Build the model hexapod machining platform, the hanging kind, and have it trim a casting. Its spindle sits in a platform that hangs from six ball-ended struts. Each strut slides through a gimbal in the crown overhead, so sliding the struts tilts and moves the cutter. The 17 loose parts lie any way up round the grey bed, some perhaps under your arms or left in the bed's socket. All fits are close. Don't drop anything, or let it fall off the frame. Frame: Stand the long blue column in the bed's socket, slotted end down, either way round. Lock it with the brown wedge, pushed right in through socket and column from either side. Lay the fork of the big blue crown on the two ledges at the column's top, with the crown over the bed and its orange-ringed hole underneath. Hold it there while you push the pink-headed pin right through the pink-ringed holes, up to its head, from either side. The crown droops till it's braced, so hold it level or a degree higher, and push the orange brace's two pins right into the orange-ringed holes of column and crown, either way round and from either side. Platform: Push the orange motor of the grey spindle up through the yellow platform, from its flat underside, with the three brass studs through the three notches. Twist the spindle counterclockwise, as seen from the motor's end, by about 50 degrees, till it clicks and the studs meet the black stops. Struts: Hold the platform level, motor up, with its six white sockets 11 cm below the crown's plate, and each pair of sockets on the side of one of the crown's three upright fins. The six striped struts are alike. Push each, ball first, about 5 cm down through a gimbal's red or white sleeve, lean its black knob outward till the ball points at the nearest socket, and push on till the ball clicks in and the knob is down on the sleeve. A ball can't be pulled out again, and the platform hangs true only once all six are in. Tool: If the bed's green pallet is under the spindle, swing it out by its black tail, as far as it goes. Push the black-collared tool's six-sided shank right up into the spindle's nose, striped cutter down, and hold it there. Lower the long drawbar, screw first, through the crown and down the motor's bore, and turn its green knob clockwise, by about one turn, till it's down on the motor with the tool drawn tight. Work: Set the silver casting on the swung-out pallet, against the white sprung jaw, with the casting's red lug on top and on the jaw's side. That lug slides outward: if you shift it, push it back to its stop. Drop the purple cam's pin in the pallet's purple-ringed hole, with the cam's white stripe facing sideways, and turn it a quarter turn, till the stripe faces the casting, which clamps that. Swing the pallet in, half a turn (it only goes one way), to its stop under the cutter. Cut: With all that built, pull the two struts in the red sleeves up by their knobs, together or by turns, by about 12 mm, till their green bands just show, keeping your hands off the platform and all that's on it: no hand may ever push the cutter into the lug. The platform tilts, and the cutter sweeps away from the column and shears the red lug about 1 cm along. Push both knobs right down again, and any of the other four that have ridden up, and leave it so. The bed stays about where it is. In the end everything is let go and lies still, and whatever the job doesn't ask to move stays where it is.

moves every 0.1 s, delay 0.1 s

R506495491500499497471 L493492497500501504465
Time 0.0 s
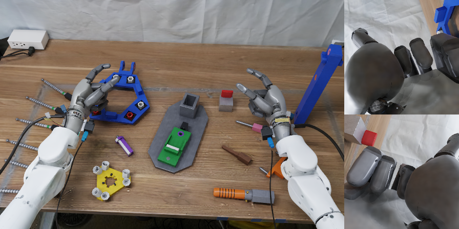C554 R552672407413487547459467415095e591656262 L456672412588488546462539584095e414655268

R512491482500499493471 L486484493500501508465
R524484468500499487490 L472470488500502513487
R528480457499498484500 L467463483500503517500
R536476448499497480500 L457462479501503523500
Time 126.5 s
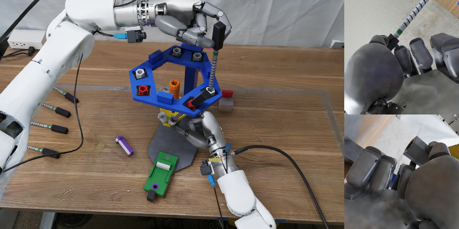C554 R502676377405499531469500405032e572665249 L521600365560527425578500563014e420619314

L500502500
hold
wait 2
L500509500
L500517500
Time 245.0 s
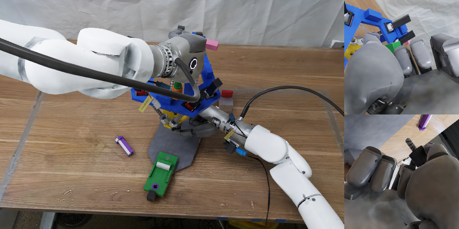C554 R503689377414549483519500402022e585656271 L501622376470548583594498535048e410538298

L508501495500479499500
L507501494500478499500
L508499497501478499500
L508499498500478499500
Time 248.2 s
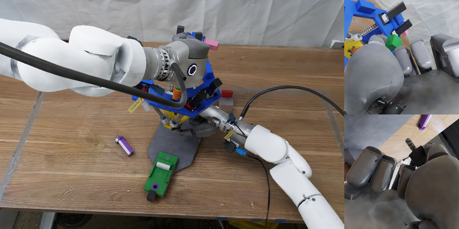C554 R503689377414548483519500402022e585656271 L504623374493547588600499508020e406536293

L496500503499523501490e484513495
L497500503499523500490e488514501
L498500503499522500490
L500500500500500500490
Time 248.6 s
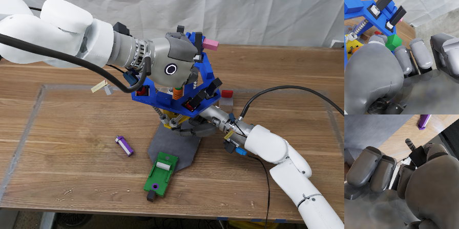C554 R503689377414548483519500402021e585656271 L504623373526548584595500470020e401540291

L500500500500500500490
L503500493500507501490
L500500500499503500490
hold
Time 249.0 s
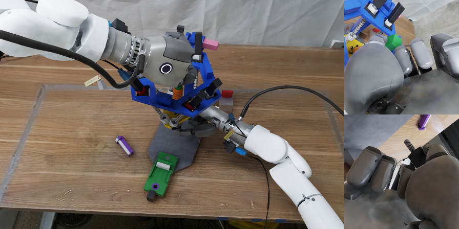C554 R503689377414548483520500402019e585656271 L503623373526548584595501470020e401540292

hold
hold
R500502500499499499490 L501500500500500499540
R500503499 L501500500500500499540
R499503499498498499490 L500500499500500500531
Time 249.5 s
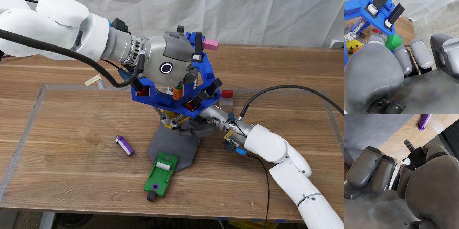C554 R502689377414549482520500402019e585656271 L504623374526548584595500470036e401540292

R499504498497497499490 L500502499500501500505
R499505498497497499490
R499506498497497499490
R499506498497497499490
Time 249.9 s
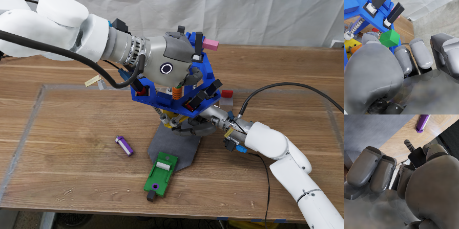C554 R502689377415548478524497403019e585655274 L504623373527548584595500469054e401541292

R499507497497497499490
R499508497497497498490
R499509496497497498490
R500508497498499499490
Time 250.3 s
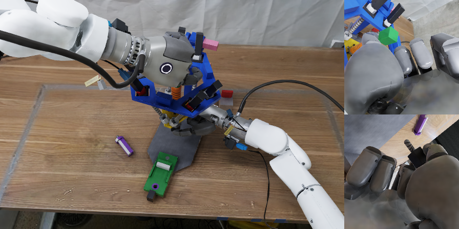C554 R502689376417548473528494404018e584654276 L504623373527548584595500469054e401541292

R500508498
R500508497
R500508497
R500508497
R500508497
R500508497
R500508497
R500508497498500498540
R500508497498500498540
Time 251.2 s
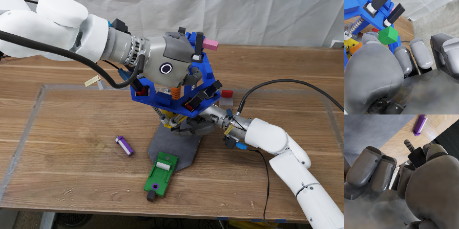C554 R502689376417548473528494404022e584654277 L504623373527548584595500469054e401541292

R500507497499499499540
R498499498500499501517
R498498500500500501508
R498497500
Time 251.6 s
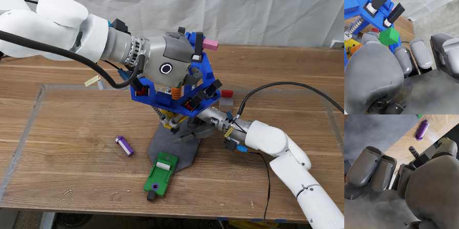C554 R502692376418549472528492404065e584654277 L504623373527548584595500469054e401541292

R499498500
hold
hold
R511498504 L498490495
R522497508 L496481489
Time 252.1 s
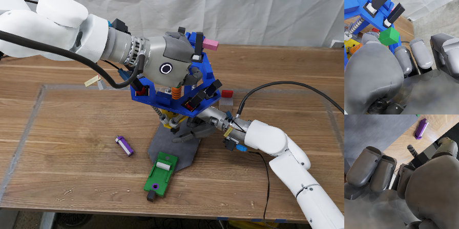C554 R502692375417548472528492404066e584653277 L503623373527548584595500469054e400540291

R540496517502500498500 L489471485500492500500
R552494523503499497500 L482468484500485500500
R543487523512497491500 L476471485501480500500
R529480521520495486500 L473476489500476500500
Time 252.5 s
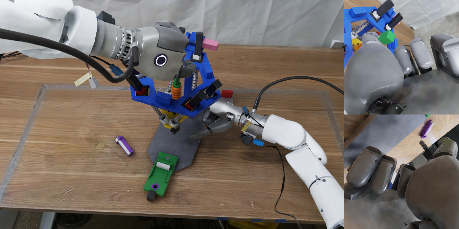C554 R518690381421555472531496405066e588648283 L496612369510549587599499489054e395537280

R517475515523493485500 L472482490500475500485
R514477512523492485500 L473483491501475500485e490503479
R513480510523492485500 L471487491500475499494e490505484
R513482511523492485500 L470488491500476499500
